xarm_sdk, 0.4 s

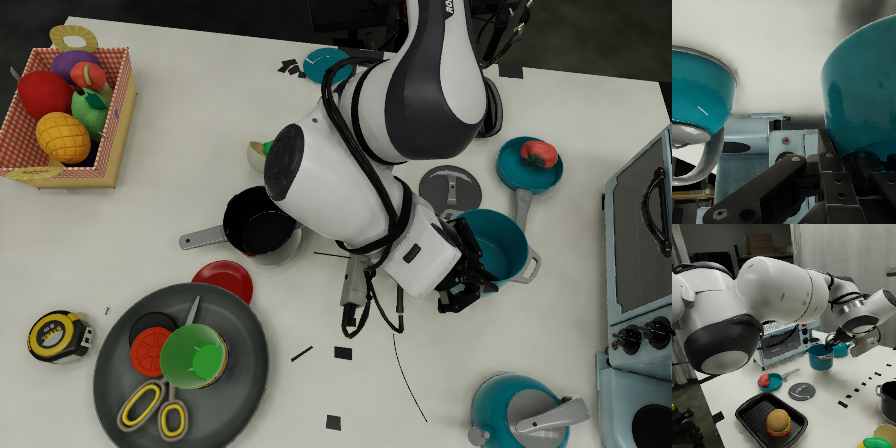R 790 -32 116, 11 74 -67, -98 18 3, 7. Camera 969 -234 676, -43 0 -90, -1 100 0
arm.set_servo_cartesian([790.1, -32.0, 116.1, 177.4, 48.3, -102.3])
arm.set_gripper_position(70)

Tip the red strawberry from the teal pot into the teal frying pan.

arm.set_servo_cartesian([802.8, -50.6, 82.4, 179.6, 50.1, -102.7])
arm.set_gripper_position(0)
